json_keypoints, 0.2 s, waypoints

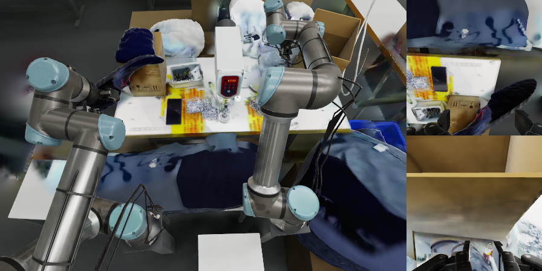R 728 -459 204, -6 -46 -89, -90 41 -15, 35. L 372 359 423, 45 0 -89, 1 100 0, 88. Camera -178 48 1096, 48 -3 -87, -10 -100 -2
{"right": {"points": [735.0, -403.6, 310.8, 752.8, -469.6, 208.5, 703.4, -447.4, 200.2]}, "left": {"points": [317.5, 359.9, 529.9, 372.5, 413.1, 423.0, 371.0, 305.5, 422.8]}}

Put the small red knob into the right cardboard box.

{"right": {"points": [727.8, -412.7, 187.7, 741.2, -478.8, 84.8, 691.4, -456.6, 78.6]}}
